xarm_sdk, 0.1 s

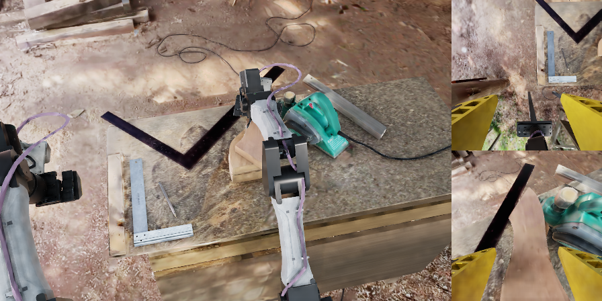R 614 -291 112, 60 -30 -74, -43 -90 2, 92. L 279 272 298, 45 -2 -89, 0 -100 3, 94. Camera -249 -9 1003, 62 -12 -77, -20 -98 0
right.set_servo_cartesian([614.2, -291.5, 111.7, 178.7, -42.3, -24.3])
right.set_gripper_position(825)
left.set_servo_cartesian([279.0, 271.6, 298.2, 178.3, -26.5, 0.9])
left.set_gripper_position(849)

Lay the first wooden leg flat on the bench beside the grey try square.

right.set_servo_cartesian([611.0, -291.9, 103.8, 178.5, -41.8, -23.9])
right.set_gripper_position(829)
left.set_servo_cartesian([279.0, 271.6, 298.4, 178.3, -26.5, 0.9])
left.set_gripper_position(850)
